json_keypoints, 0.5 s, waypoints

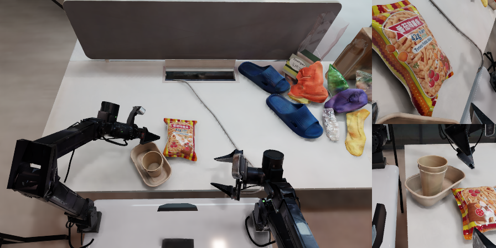R 133 -133 142, 20 96 -19, 98 -21 1, 83. L 289 94 109, 10 -86 -50, -54 -47 70, 82. Camera -127 -15 869, 53 -2 -85, -2 -100 2
{"right": {"points": [108.7, -248.5, 165.2, 83.1, -122.8, 141.4, 183.4, -144.0, 142.4]}, "left": {"points": [277.1, 197.3, 168.8, 261.8, 69.9, 144.9, 317.0, 118.0, 73.2]}}

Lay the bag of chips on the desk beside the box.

{"right": {"points": [97.0, -264.5, 164.0, 66.0, -139.3, 142.2, 168.3, -157.4, 140.7]}, "left": {"points": [344.8, 172.2, 139.0, 340.3, 43.9, 115.9, 339.9, 99.9, 30.6]}}
